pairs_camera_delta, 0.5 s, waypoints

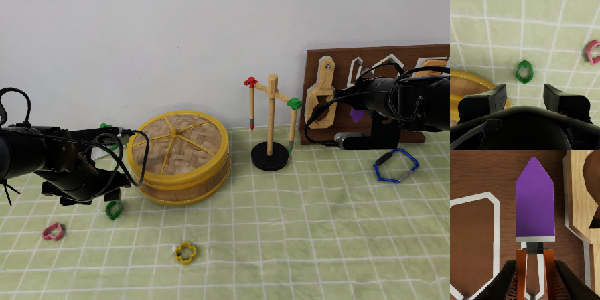R 267 -110 614, 9 -24 97, -100 1 9, 22. L -233 88 612, 4 41 91, -99 10 -1, 50. Camera 539, -7 -71 -70

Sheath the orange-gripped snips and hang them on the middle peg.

R: position x=+2 y=-16 z=+10 rotation rx=+1.1 ry=-0.1 rz=-0.5 grip=-11 | L: position x=+0 y=+0 z=+0 rotation rx=+0.0 ry=+0.0 rz=+0.1
